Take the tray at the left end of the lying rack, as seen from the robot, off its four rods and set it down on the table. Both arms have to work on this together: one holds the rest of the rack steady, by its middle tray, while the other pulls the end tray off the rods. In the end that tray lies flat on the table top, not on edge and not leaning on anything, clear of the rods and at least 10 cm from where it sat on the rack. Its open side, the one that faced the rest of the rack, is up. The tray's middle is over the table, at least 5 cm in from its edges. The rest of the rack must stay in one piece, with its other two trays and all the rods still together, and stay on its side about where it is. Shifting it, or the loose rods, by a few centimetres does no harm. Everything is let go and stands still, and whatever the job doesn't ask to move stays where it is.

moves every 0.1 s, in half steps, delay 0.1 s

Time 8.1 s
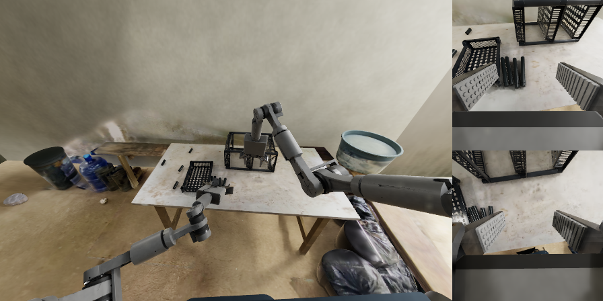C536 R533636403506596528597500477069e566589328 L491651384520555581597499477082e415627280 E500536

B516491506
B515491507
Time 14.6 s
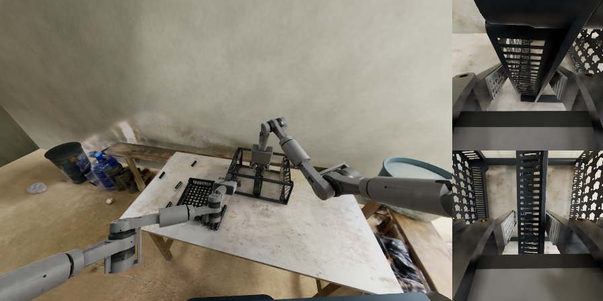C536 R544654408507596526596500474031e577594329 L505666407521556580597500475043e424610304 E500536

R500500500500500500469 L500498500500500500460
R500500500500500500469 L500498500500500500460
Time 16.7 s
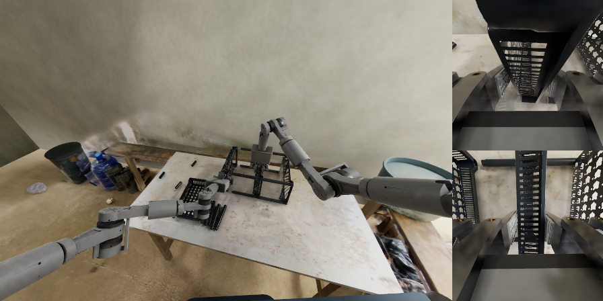C536 R543654409506596526597501474038e577594329 L496665408523555580596497474043e411607310 E500536

R500500500500500500522 L466480488495500484490
R500500500500500500509 L454468492493500478490
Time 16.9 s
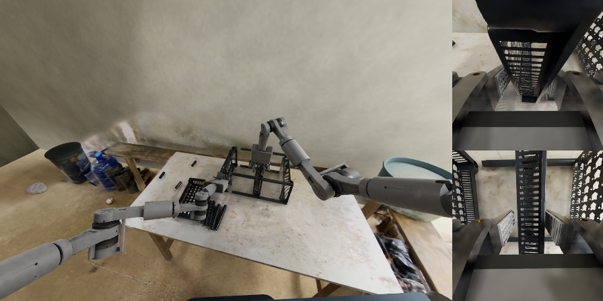C536 R543654409506596526597501474053e577594329 L494664407526556579596492474043e406608310 E500536

R500486496 L446448500491500470490
R498472494 L444430503492500464490
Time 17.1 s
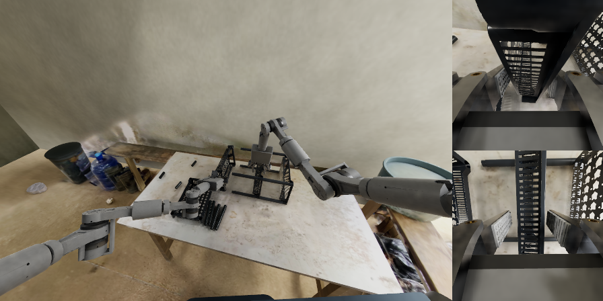C536 R543653408507596526597500474053e577593329 L487657406534554577594477474043e394608309 E500536

R496454494500498504500 L450418506490500457490
R498440492502498508500e519490513 L462412506486500451490
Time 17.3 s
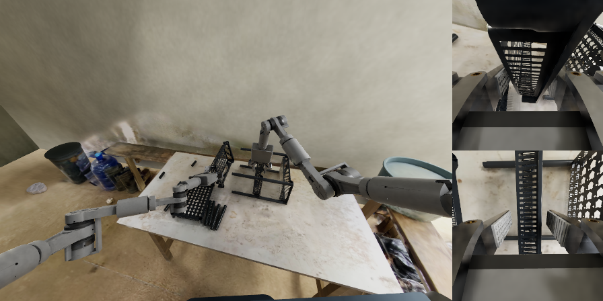C536 R543649407506596526597501474053e578593330 L484650407541552575590465475043e386607309 E500536

R500428496501500514500e529490515 L476414503486498451490
R504420500501500518500 L486418499488498451490
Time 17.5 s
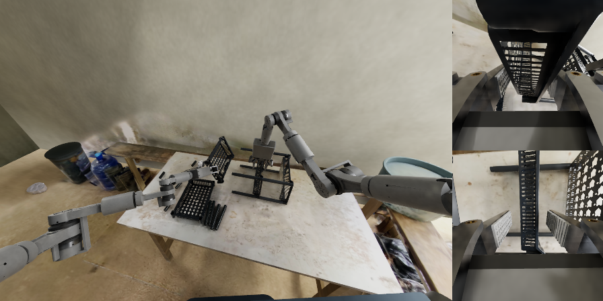C536 R543642406501597526596506474053e580592331 L481641407549547573582448478043e378606307 E500536

R504418508503498526500 L506428494486500451490
R501422512503498532500 L516436491486500453490
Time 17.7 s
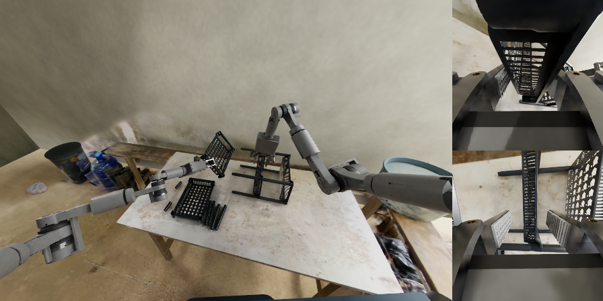C536 R543632407491596527596516475053e583590333 L482633407558541571571432481043e375606305 E500536

R499432518503500532500 L539446484486498451490e520540465
R493442520503500532500 L557456479486498451490e544554456
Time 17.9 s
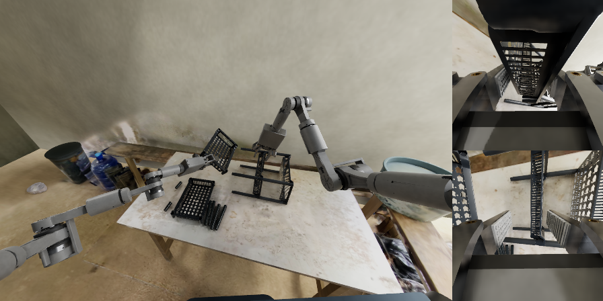C536 R542625409480594527593527475053e585590334 L485626406564533570558420485043e376609302 E500536

R481458521501498530500 L571478473488500459490
R475472523501498526500 L577496475491500468490
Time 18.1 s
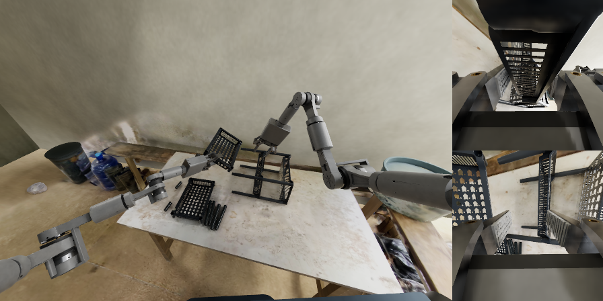C536 R540619412467590528588540476053e587589335 L495625402569524568542410489043e384616296 E500536

R471486519499500516500 L567506479493500478490
R471496513500500508500 L553512484495500486490
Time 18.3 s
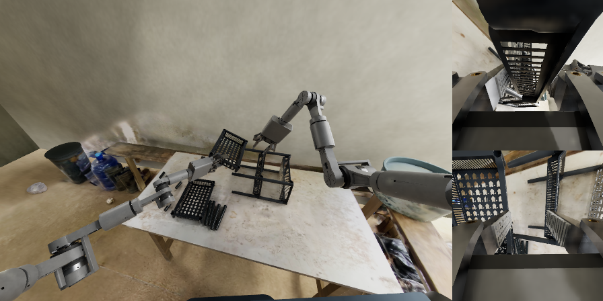C536 R538619413462589527586544475053e586588335 L501626400571522567536407492043e389619294 E500536

R478500507 L534508492498500492490
R484502503 L522504495
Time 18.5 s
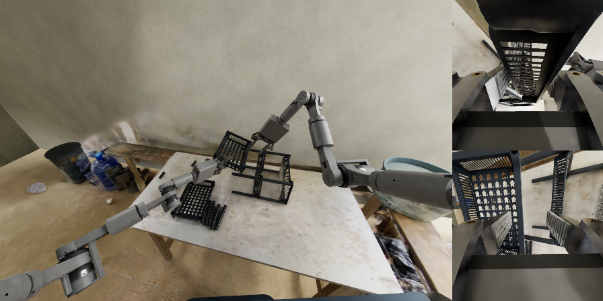C536 R536619414461588527586545476053e585588335 L504626399571520567533406492043e393621292 E500536

R492500502 L510502496
hold
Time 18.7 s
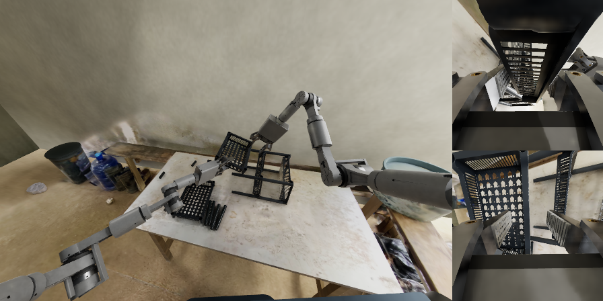C536 R535619414461588527586546476053e584587335 L505627399571520567533406492043e395622291 E500536

hold
hold
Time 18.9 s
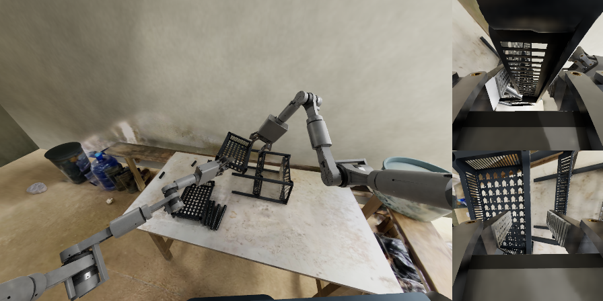C536 R534619415461588527586545476053e584587335 L505627399571520567533406492043e395622291 E500536

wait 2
R490518506500498498500
R479534511502496498500
R475544511
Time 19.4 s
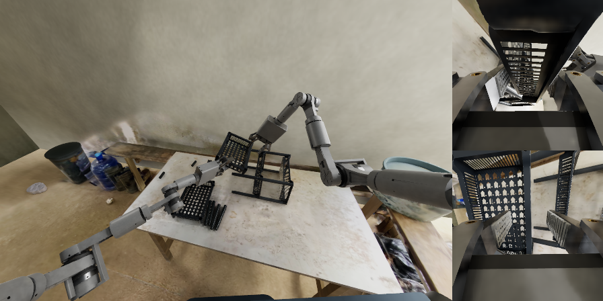C536 R532623416461588528586545478053e583588335 L505627399571520567533406492043e395622291 E500536

R475546513500496498500
R482540509
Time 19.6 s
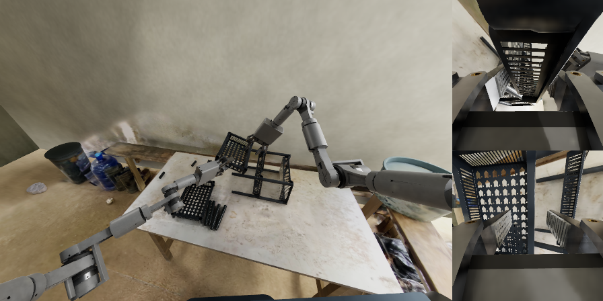C536 R530627417461588528587545479053e582588334 L505627399571520567533406492043e395622291 E500536

R486530507
R490522506
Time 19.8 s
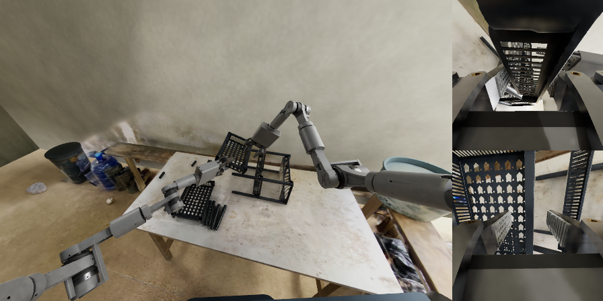C536 R529630418462588527587544479053e581588334 L505627399571520567533406492043e395622291 E500536

R492516502
R496510502500500500460
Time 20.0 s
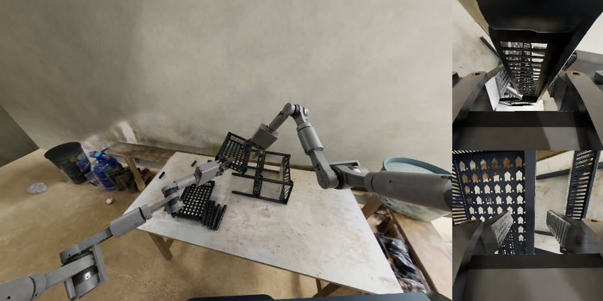C536 R528632419462588527587545479048e581589334 L505627399571520567533406492043e395622291 E500536

R498506502500500500460
R498504500500500500460
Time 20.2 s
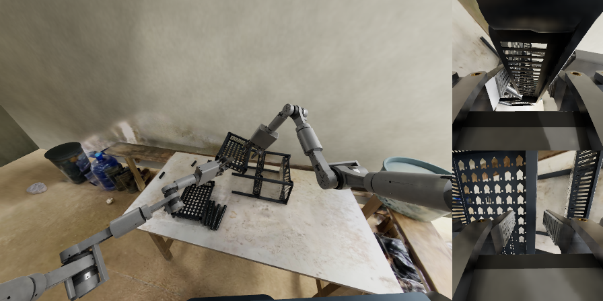C536 R527632419462588527587545479023e581589334 L505627399571520567533406492043e395622291 E500536

R500502500500500500477
R500500500500500498486
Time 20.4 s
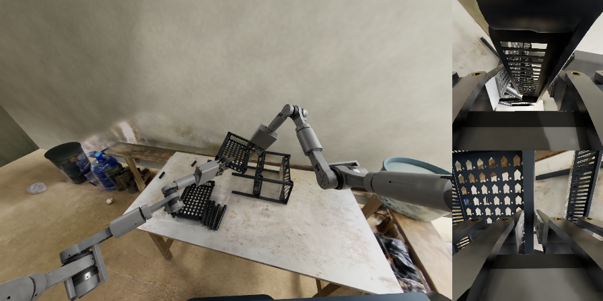C536 R528633419462588527587544478014e581589333 L505627399571520568533406492043e395622291 E500536

R500500500500498498486
R500500500500498500486
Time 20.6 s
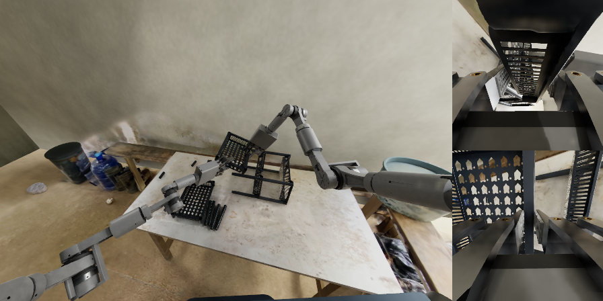C536 R528633419462589527587544478014e580588334 L505627399571520568533406493043e395622291 E500536

hold
hold
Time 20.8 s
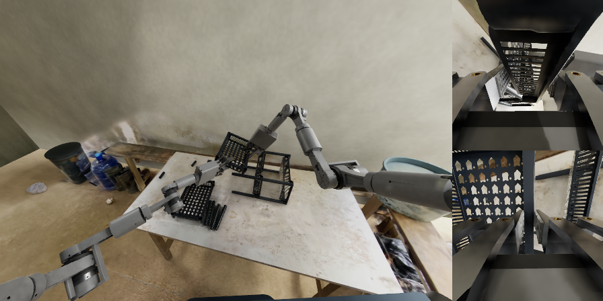C536 R528633419462589527587544478014e580588334 L505627399571520568533406493043e395622291 E500536

L500498500500500500536
L500498500500500500536
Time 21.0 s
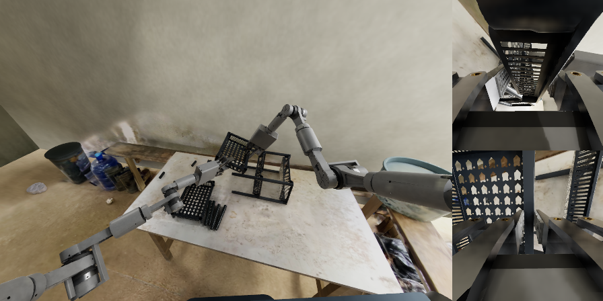C536 R528633419462588527587544478014e580588334 L505627399571520568533406493043e395622291 E500536

L483496485500500500534
L467494472498500500516
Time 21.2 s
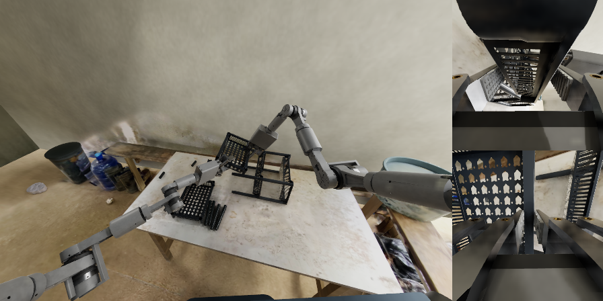C536 R528633419462589527588543479014e580588334 L505624397572518567532406491075e393622290 E500536

L450492458
L436488445
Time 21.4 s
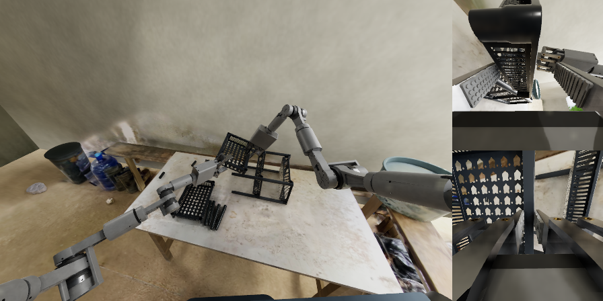C536 R528633419462589527588543479014e580588334 L498623392572518567533406491078e386623287 E500536

R519498489498502498490 L444490449
R539498478498500494490 L456496462
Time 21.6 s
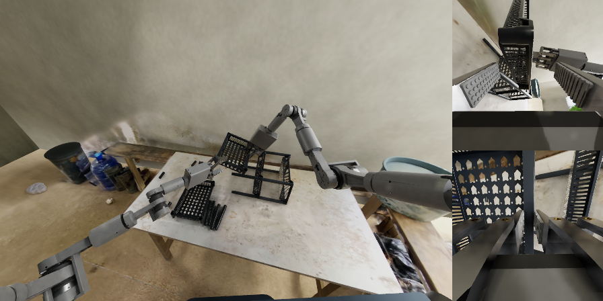C536 R528633418463589527588543479014e581589333 L494621388572518567532406491078e382623284 E500536

R568498467498500490490 L471496475
R588498456497502486490 L479498485
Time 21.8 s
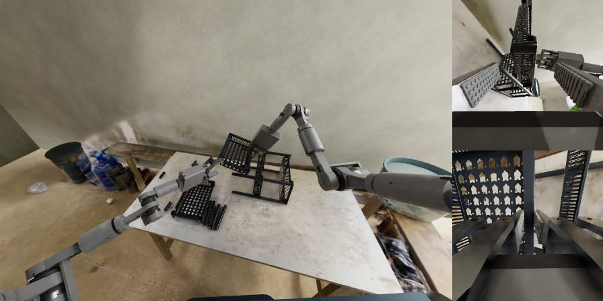C536 R537632413467591526590538479014e585592332 L490621385572518567533406491078e378623281 E500536

R604496449497502486490 L490500494
R615496443497500486490
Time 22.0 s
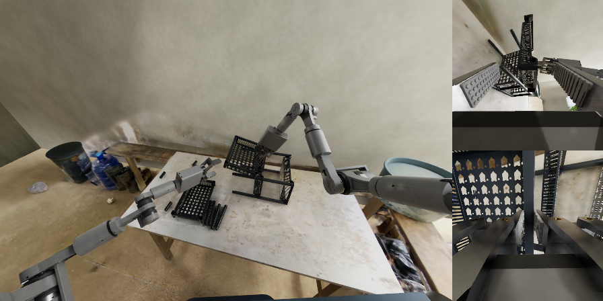C536 R548632407472593524592533478014e592595331 L490621384572518567533406491078e378623280 E500536

R621498441497500486490
R619496441497502486490
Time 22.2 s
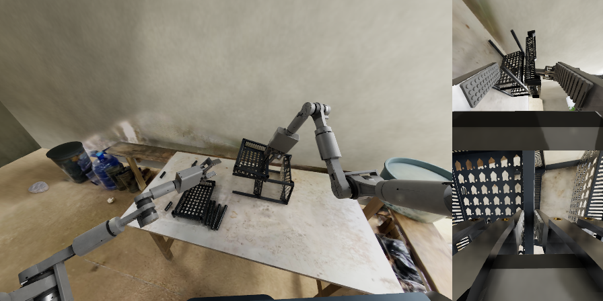C536 R558631402476594523593529478014e597598330 L490621384572518567533406491078e377623280 E500536

R619498441499502488490
R619498441498500490490
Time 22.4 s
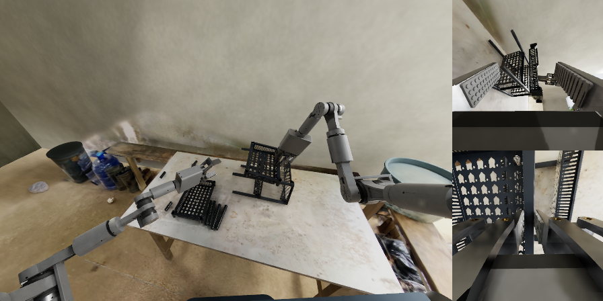C536 R570631395480595522594525477014e605600327 L490621384572518567533406491078e377623280 E500536

R621500441498502490490
R619498441498502490490
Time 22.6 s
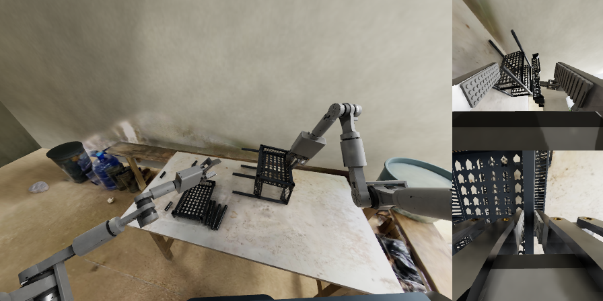C536 R582631389483596522595521477014e613603324 L490621384572518567533406491078e377623280 E500536

R619502439498502492490
R621504439498502492490
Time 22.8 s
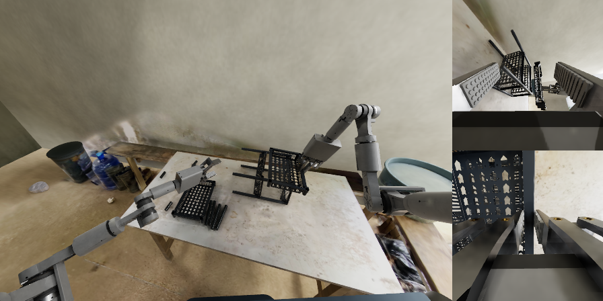C536 R594631383486597521595519477014e621604321 L490621384572518567533406491078e377623280 E500536

R621510437498502492490
R619514439498502494490
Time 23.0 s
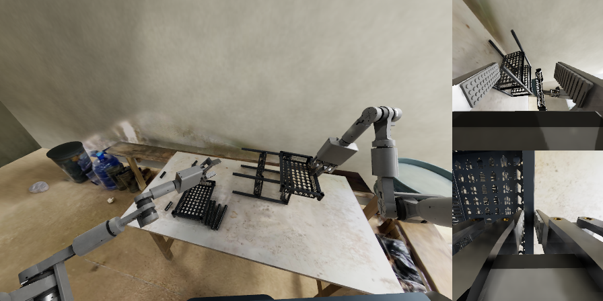C536 R610632374489597520596516476014e632607314 L490621384572518567533406491078e377623280 E500536

R615532439498502494490
R611548441
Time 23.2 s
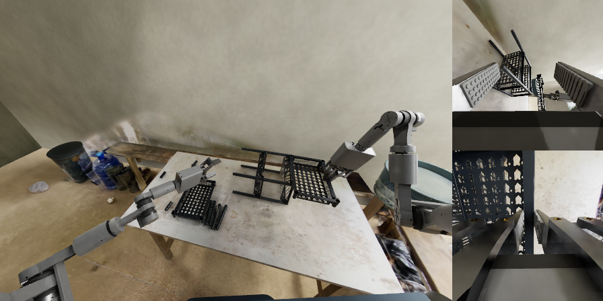C536 R619634370491598520596514476014e637609308 L490621384572518567533406491078e377623280 E500536

R584582454498500496490
R562610467
